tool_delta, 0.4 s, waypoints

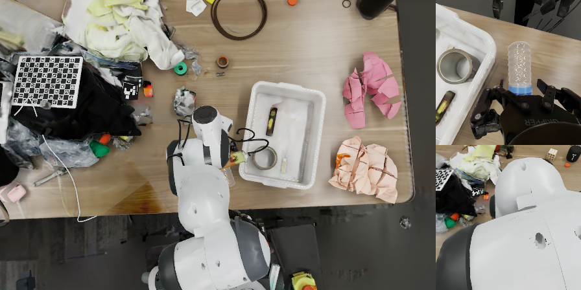R 1 1312 68, 13 93 -33, -94 1 -33, 87. Camera 1352, 0 100 10, 100 0 0

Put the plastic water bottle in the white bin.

R485500510499498501500
